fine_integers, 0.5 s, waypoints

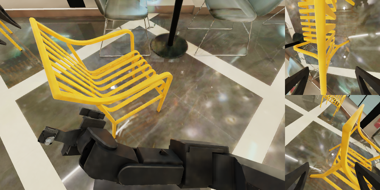R 338 226 758, 60 68 -42, 79 -43 43, 83. L 643 515 844, 19 -37 -91, -51 75 -42, 84. Base. Camera 217 22 1138, 49 0 -87, 0 -100 0
33818,22608,75816,-19515,-15556,-15757,8323,64342,51470,84428,-8614,28651,-6421,8432,0,0,0

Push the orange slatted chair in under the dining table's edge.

33864,22674,75772,-19516,-15556,-15753,8510,64300,51494,84525,-8410,28647,-6465,8514,2073,1347,-201
